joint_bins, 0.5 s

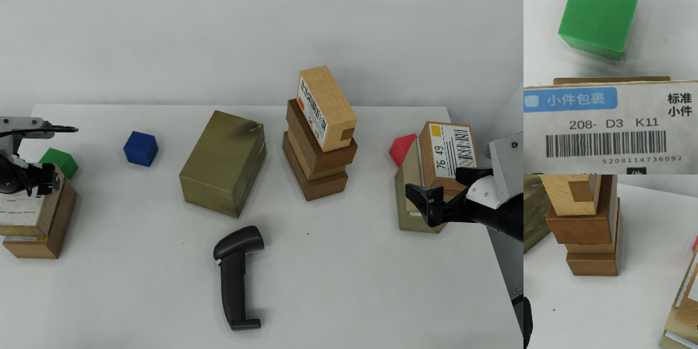R joints -26 66 -53 52 56 -65, 310 -286 256, 71 36 -60, 38 -92 -11, 93. L joints 17 102 -73 -14 45 25, 407 389 104, 39 -1 -92, -3 -100 0, 79. Camera -19 -9 779, 55 -3 -83, -1 -100 3

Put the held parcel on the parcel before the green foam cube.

181 165 74 72 123 203 211 128 129 133 127 123 130 106
